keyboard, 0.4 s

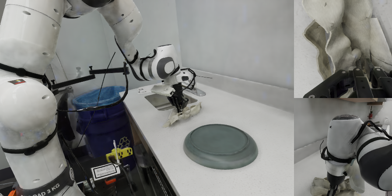R 112 381 844, 12 99 8, -58 0 81, 13. Camera 404, -5 31 95, 99 16 0

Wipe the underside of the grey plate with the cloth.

> r74 i1 e2 l1 x13
